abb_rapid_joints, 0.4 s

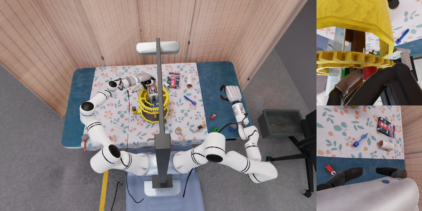R joints -22 -87 86 -102 23 -11 -135, 410 -411 262, 47 47 -75, 86 -5 51, 24, tips -8 98 118, -22 118 148, -26 82 95, -39 82 75, -57 86 66. L joints -67 -79 -41 -55 9 -24 60, 514 30 220, -46 -61 -64, 78 -62 3, 22, tips 15 95 113, 38 123 139, 39 81 90, 54 82 79, 65 87 60. Camera -183 14 1245, 48 -2 -88, -6 -100 -2
T_ROB_R: MoveAbsJ [-22.5,-87.2,85.7,-102.4,22.5,-10.8,-135.3], vmax, fine, tool0;
T_ROB_R: g_MoveTo 23.8;
T_ROB_R: Set_thumb [-7.5,98.3,118.0];
T_ROB_R: Set_index [-21.5,118.4,147.7];
T_ROB_R: Set_middle [-26.5,82.1,94.8];
T_ROB_R: Set_ring [-39.4,82.3,75.3];
T_ROB_R: Set_little [-56.5,86.3,66.3];
T_ROB_L: MoveAbsJ [-67.1,-78.6,-41.5,-54.8,9.3,-24.2,60.1], vmax, fine, tool0;
T_ROB_L: g_MoveTo 22.5;
T_ROB_L: Set_thumb [14.6,94.8,112.7];
T_ROB_L: Set_index [37.7,123.0,139.4];
T_ROB_L: Set_middle [38.9,81.4,89.9];
T_ROB_L: Set_ring [54.2,82.2,78.6];
T_ROB_L: Set_little [65.1,87.1,60.3];

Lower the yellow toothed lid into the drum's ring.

T_ROB_R: g_MoveTo 29.5;
T_ROB_R: Set_thumb [-7.5,98.4,117.8];
T_ROB_R: Set_index [-21.5,117.6,147.4];
T_ROB_L: MoveAbsJ [-66.5,-81.4,-42.4,-52.1,9.7,-25.2,62.1], vmax, fine, tool0;
T_ROB_L: g_MoveTo 12.1;
T_ROB_L: Set_thumb [14.6,94.7,112.9];
T_ROB_L: Set_index [37.7,122.2,139.2];
T_ROB_L: Set_ring [54.2,82.2,78.5];
